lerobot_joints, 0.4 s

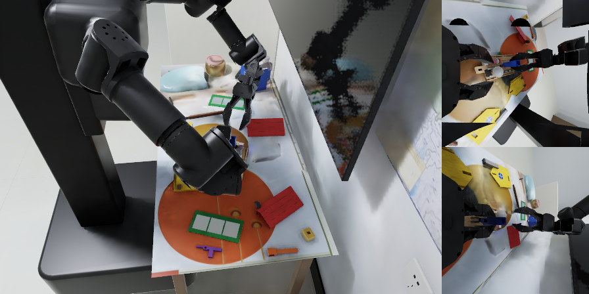R joints -61 -43 130 -93 -51 -25 -6, 321 3 106, 25 82 -52, 96 -29 0, 22. L joints -73 38 -123 -63 37 -31 -53, 340 112 120, -35 -59 -73, -86 50 0, 56. Camera 194 -895 1032, 7 70 -71, 100 -9 0
{"right_j1.pos": -61.4, "right_j2.pos": -43.1, "right_j3.pos": 129.8, "right_j4.pos": -92.8, "right_j5.pos": -50.6, "right_j6.pos": -24.6, "right_j7.pos": -6.2, "right_grip.pos": 20, "left_j1.pos": -73.4, "left_j2.pos": 38.1, "left_j3.pos": -122.9, "left_j4.pos": -63.2, "left_j5.pos": 37.4, "left_j6.pos": -31.0, "left_j7.pos": -53.5, "left_grip.pos": 52}

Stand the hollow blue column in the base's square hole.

{"right_j1.pos": -59.2, "right_j2.pos": -41.6, "right_j3.pos": 129.3, "right_j4.pos": -90.1, "right_j5.pos": -50.2, "right_j6.pos": -26.7, "right_j7.pos": -6.3, "right_grip.pos": 0, "left_j1.pos": -73.4, "left_j2.pos": 38.1, "left_j3.pos": -122.9, "left_j4.pos": -63.2, "left_j5.pos": 37.4, "left_j6.pos": -31.0, "left_j7.pos": -53.5, "left_grip.pos": 53}
